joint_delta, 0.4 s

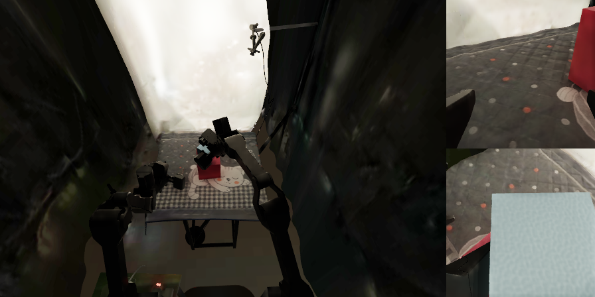R joints 21 136 125 -39 -16 -23, 556 15 134, 49 48 -73, 75 -66 7, 55. L joints -2 124 57 50 21 8, 533 167 63, 87 -40 -28, -42 -91 -3, 86. Camera -87 -28 886, 66 -3 -75, -4 -100 0

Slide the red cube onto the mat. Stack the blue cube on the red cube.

R499497479521498502492 L488556475668444412499
